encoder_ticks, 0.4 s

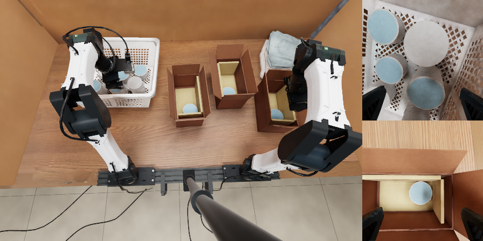R joints -19 92 86 -80 25 74, 255 -411 207, -7 -43 -90, -100 8 4, 90. L joints 11 116 105 -72 10 90, 415 297 139, 14 -15 -98, -98 -19 -11, 90. Camera -27 33 790, 34 -1 -94, -3 -100 0
1829,3091,3032,1136,2329,2888,90,2175,3372,3244,1225,2160,3072,90

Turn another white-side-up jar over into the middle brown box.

1829,3091,3032,1136,2329,2888,91,2125,3430,3249,1244,2141,3022,91
